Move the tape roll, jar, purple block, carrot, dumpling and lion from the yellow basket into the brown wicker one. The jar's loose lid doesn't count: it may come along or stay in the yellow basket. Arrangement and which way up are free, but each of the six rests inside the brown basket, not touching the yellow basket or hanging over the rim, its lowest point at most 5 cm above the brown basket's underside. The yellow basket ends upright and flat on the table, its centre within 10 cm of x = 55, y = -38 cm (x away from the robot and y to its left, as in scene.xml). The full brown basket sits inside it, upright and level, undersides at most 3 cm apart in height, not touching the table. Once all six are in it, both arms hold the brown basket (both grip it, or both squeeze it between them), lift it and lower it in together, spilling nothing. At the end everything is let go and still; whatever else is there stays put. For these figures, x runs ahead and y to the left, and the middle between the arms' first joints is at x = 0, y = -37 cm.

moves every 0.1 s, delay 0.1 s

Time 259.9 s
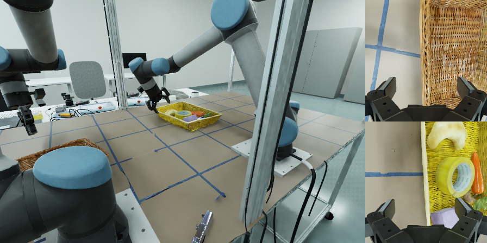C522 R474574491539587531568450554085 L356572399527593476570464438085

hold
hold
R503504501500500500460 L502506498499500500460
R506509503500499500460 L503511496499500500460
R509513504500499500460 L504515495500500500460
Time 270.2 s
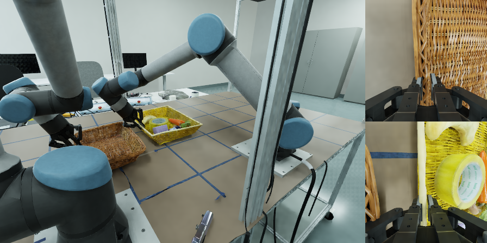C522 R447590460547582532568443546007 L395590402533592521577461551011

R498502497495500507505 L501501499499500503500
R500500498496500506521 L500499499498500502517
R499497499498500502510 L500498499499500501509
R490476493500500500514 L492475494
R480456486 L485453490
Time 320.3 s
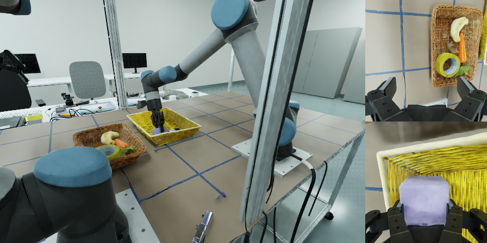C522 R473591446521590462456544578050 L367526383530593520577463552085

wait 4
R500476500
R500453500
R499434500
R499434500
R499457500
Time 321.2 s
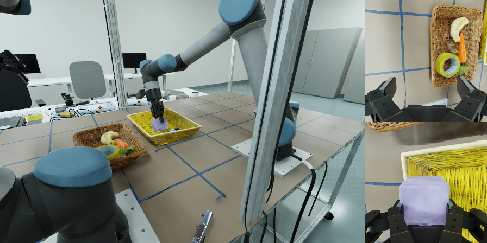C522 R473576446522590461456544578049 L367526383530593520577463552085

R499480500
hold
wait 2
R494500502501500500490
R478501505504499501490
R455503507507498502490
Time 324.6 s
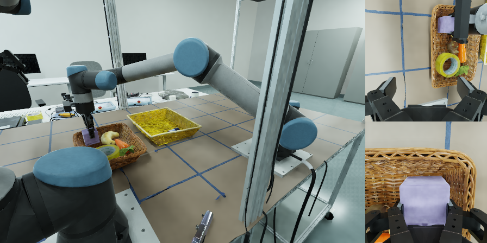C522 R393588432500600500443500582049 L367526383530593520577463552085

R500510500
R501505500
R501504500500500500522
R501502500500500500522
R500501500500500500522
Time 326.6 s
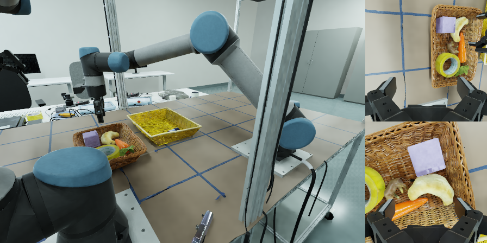C522 R408570435500600500469500595085 L367526383530593520577463552085

R500499500
hold
hold
hold
hold
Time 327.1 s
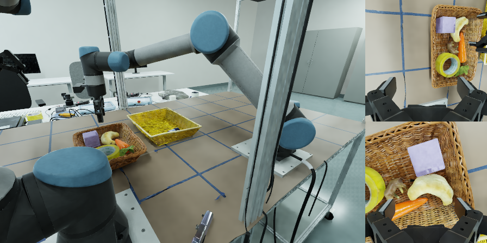C522 R408569435500600500469500595085 L367526383530593520577463552085

R502500502500502500500
R509501507500506500500
R518503514500511500500
R529505521500517500500
R539506526500522500500
R549507530500526500500
R558509530500529500500
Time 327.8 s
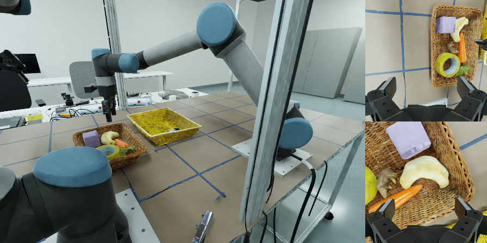C522 R419572443500600500491500600085 L367526383530593520577463552085

R565511529500532500500
R572513525500534500500
R576514521500535500500
R579516515500534500500
R578517510500533501500
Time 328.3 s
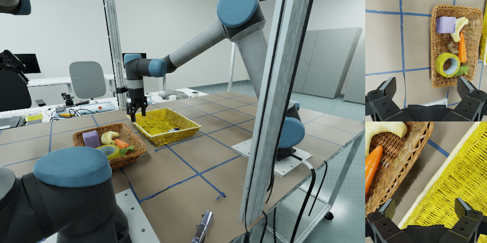C522 R449578454501600500540500592085 L367526383530593520577463552085

R575517505500532501500
R570516501500530500500
R562515498500526500500
R552513496500521500500
R540510496500516500500
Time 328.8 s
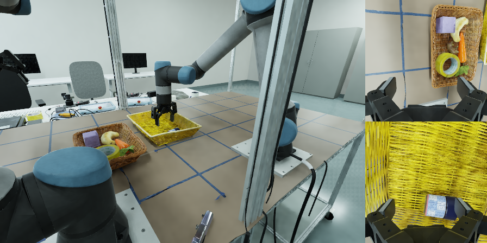C522 R481585455500600500577500564085 L367526383530593520577463552085

R525506497500510500500
R511503498500504500500
R503501499
hold
hold
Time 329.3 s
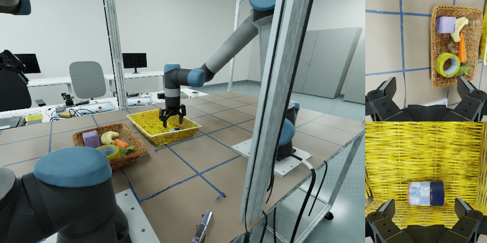C522 R489587454500600500583500555085 L367526383530593520577463552085

hold
R500506500
R500512500
R501518500500501500500
R501519500
R501519500
R501519500500501499500
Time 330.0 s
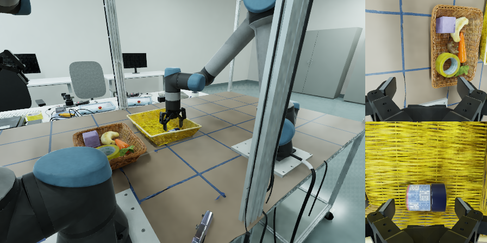C522 R489592454499600500584500555085 L367526383530593520577463552085

R501519499
R501516499
R501511499
R502506499
R502504499
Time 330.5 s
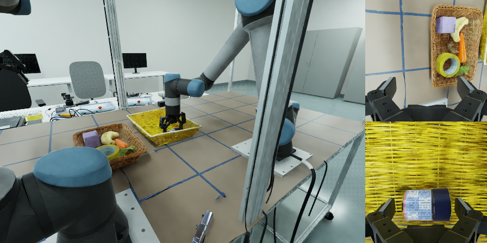C522 R489598454500600500584500554085 L367526383530593520577463552085

R501503499
R501502500
R501501500
R501501500500501500460
R500501499500501500460
R500501499500500500460
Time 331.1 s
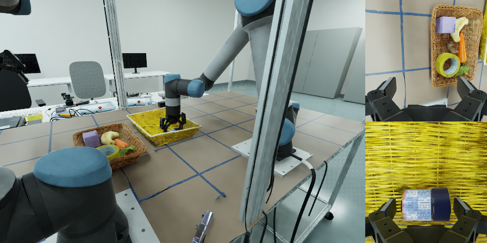C522 R489598454500600500584500554074 L367526383530593520577463552085

R500500500500500500460
R500500500500500500460
R500500500500500500460
R500500500500500500460
hold
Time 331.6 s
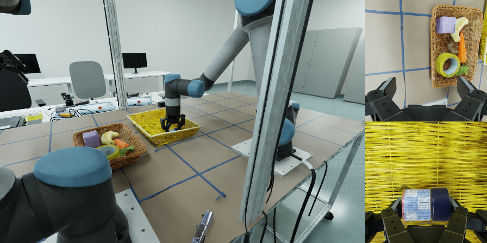C522 R489598454500600500584500553059 L367526383530593520577463552085

hold
hold
hold
R500477500
R500454500
R500434500
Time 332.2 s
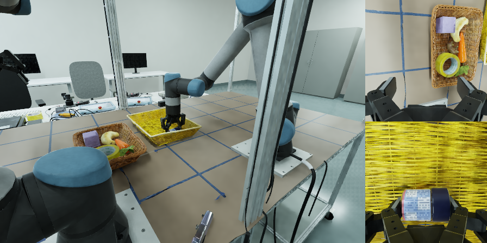C522 R490595454500600500585500553059 L367526383530593520577463552085

R499433501
R499456501
R498479501
R499498500
hold
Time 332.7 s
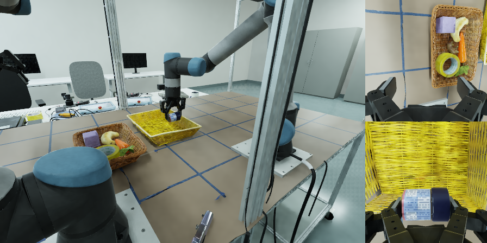C522 R490575454500600500585500553059 L367526383530593520577463552085

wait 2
R495498501500498500490
R483497501500495500490
R465496500500489500490
R446496496500483500490
R430497492500478500490
R418500485500474500490
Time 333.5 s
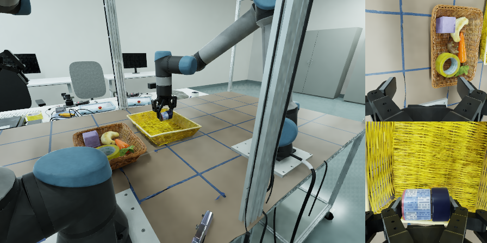C522 R476573454500600500576500565059 L367526383530593520577463552085

R410504478500471500490
R406509468500469499490
R407514459500469499490
R411519450500469499490
R419523445500470500490
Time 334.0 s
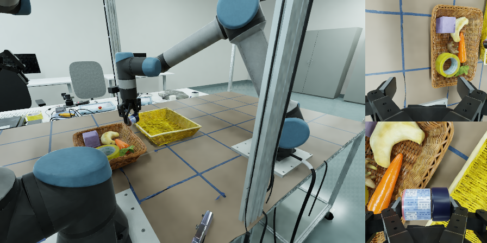C522 R435576441500600500540500592059 L367526383530593520577463552085

R428526443500471499490
R440526444500475499490
R453524450500479499490
R467520460499484500490
R481515474499489500490
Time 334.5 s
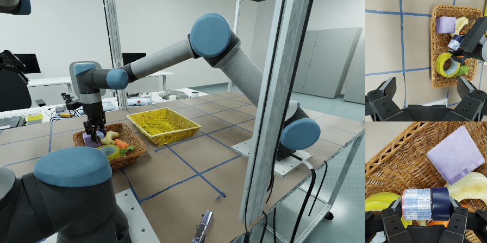C522 R407585418500600500501500600059 L367526383530593520577463552085

R492509488500495499490
R499505496
R500503500
R501503500
R501503500
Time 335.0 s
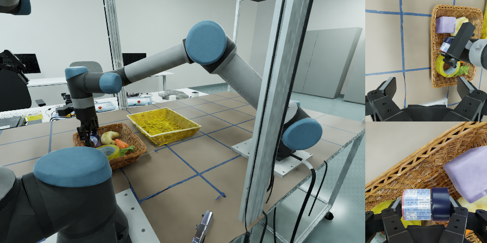C522 R403587413500600500494500600059 L367526383530593520577463552085

R501503500
hold
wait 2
R500507500
R500513500
R500517500
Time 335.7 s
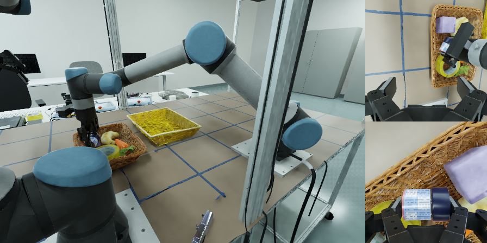C522 R403589413500600500494500600059 L367526383530593520577463552085

R500517500
R501513500
R501509500
R501505500
R500503500500500500514
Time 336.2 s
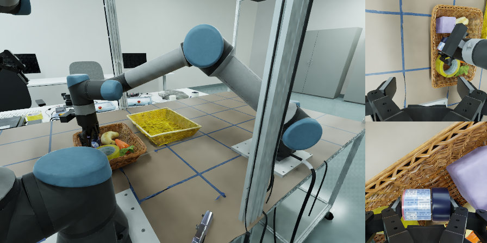C522 R403594413500600500494500600059 L367526383530593520577463552085

R500502500500500500514
R501501500500500500514
R501501500500500500508
R501487500
R500472500
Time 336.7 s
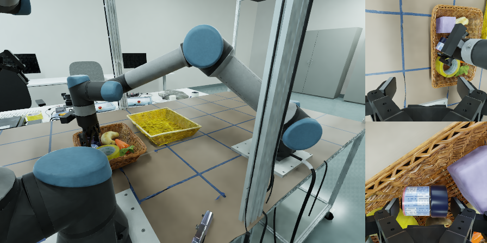C522 R403595413500600500494500600073 L367526383530593520577463552085

R500460500
R499458500
R512459507497508502500
R525461513494516504500
R536461518492522505467
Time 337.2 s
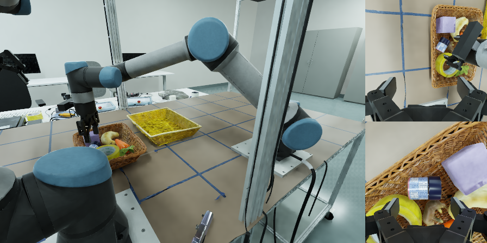C522 R406581414500600498499502600073 L367526383530593520577463552085

R535461518493522505467
R522473513496514503470
R510485506498507502485
R500495501
R500496501
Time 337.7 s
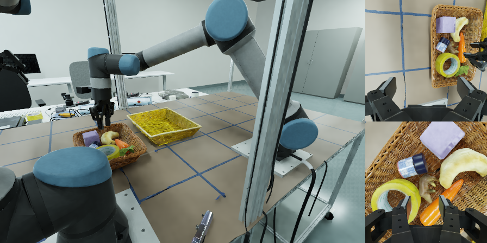C522 R417571419495599491521510597040 L367526383530593520577463552085

R500496501
R500496501
R500497500
R499498500
hold
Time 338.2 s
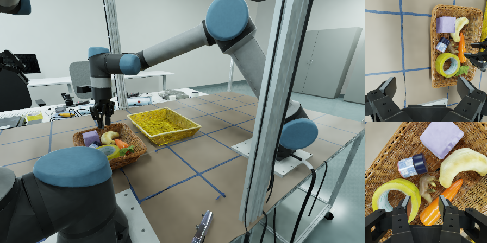C522 R417570420494599491522510597040 L367526383530593520577463552085

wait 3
R503500503499502500500
R510503510497509501500
R521506519495518503500
R531509525492527505500
R541509528490532506500
R547510527488534506500
R550509523488533506500
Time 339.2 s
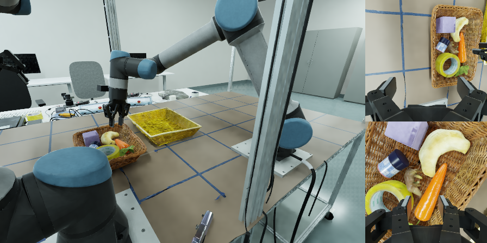C522 R428573429484597484552522583040 L367526383530593520577463552085

R547509517489530505500
R540506511491524504500
R527504506494515502500
R513502502497507501500
R503502501
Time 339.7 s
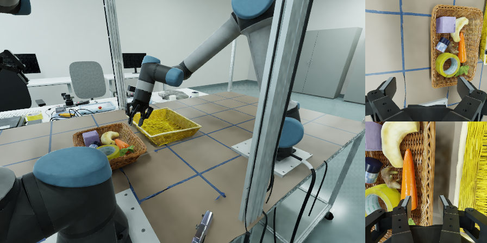C522 R446575435470593479576536554040 L367526383530593520577463552085

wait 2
R501502500
R501502500
hold
L502506503
L506520510
L514541519
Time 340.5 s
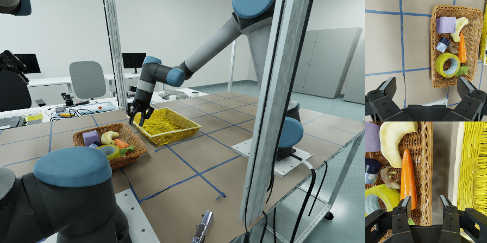C522 R446575435470593479577536553040 L367527384530593520577464552085

L522559526
L531570527
L538573524500499500500
L542571517
L541562511
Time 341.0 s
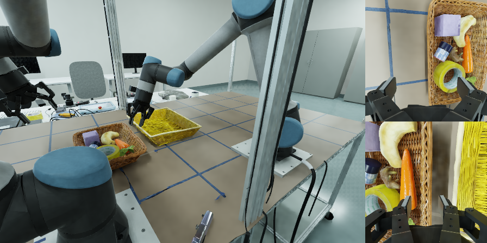C522 R446576435470593479577536553040 L379553394530593521577464553085

L535549505
L524531502
L511515500
L503504500
hold
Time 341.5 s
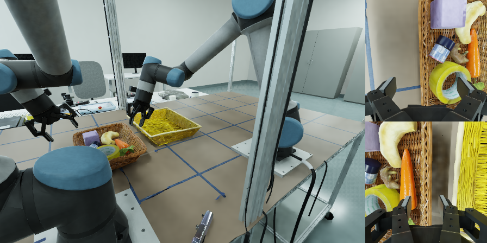C522 R446576435470593479577536553040 L390570396530593521577464553085

hold
hold
R499504499 L502506501500500500460
R497508498 L504512502500500500460
R496511497 L506516503500500500460
R496511497 L506516504500500500473
